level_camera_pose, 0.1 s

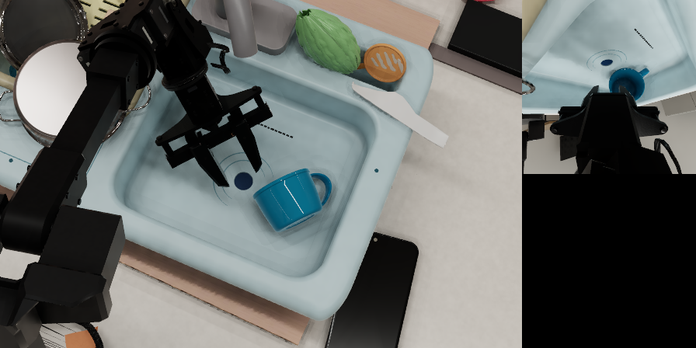R -24 663 219, 41 71 -58, 89 -17 43, 26. Camera 757, 0 95 30, 100 0 0
R494666305541571442589483543026

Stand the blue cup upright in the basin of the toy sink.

R494666305541566437587492549026
